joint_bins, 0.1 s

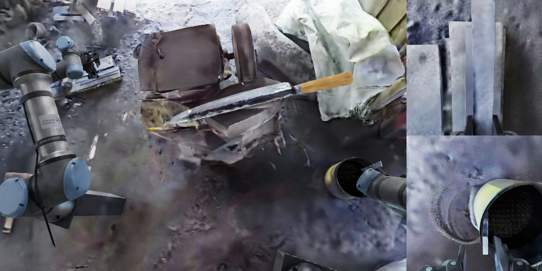R joints -108 -133 -126 -8 96 164, 424 -703 266, 9 7 -99, 4 100 8, 42. L joints -53 -171 -70 -29 91 95, 645 777 55, -1 1 -100, -85 -53 0, 24. Camera 162 -217 1431, 21 21 -96, 30 -95 -14

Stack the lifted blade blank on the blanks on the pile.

127 126 131 123 131 125 121 128 126 130 128 128 128 0
